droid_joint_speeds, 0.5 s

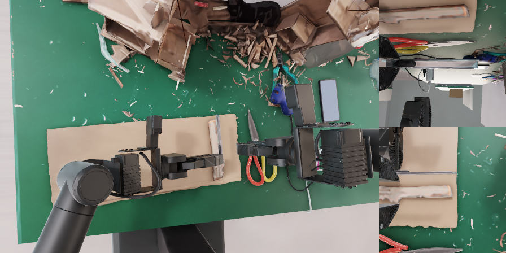R joints -53 -58 80 -136 -147 17 -77, 236 -96 156, -2 16 -99, 9 -98 -16, 31. L joints 13 29 -17 -104 86 64 -14, 200 -36 100, 6 -97 -22, 2 -22 98, 12. Camera 282 200 695, 1 -26 -97, -1 -97 26

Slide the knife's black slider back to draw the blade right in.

[-0.11, -0.60, -0.12, 0.02, -0.14, 0.53, 0.31, 0.72, -0.29, -0.14, -0.01, -0.11, 0.61, 0.16, 1.49, 1.00]
